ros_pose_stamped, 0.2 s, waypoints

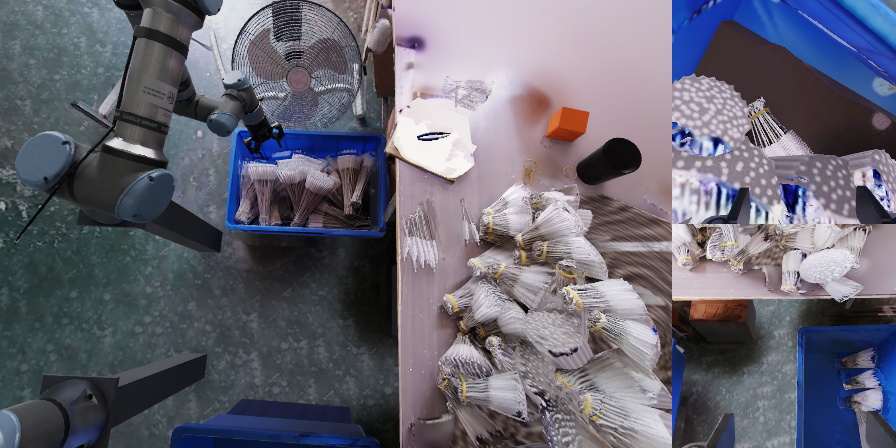R 371 -301 1079, 45 1 -89, 2 -100 0, 87. L 293 549 304, 20 -28 -94, 82 57 0, 74. Camera 555 6 1493, -1 23 -97, 100 4 0
right_pose: {position: {x: 0.3706, y: -0.3007, z: 1.0791}, orientation: {x: -0.972, y: -0.009, z: -0.233, w: 0.004}}
right_gripper: {position: 0.0869}
left_pose: {position: {x: 0.2934, y: 0.5492, z: 0.3038}, orientation: {x: 0.458, y: 0.872, z: -0.078, w: 0.153}}
left_gripper: {position: 0.0737}

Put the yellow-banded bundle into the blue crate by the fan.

left_pose: {position: {x: 0.2934, y: 0.5491, z: 0.3065}, orientation: {x: 0.462, y: 0.870, z: -0.080, w: 0.155}}
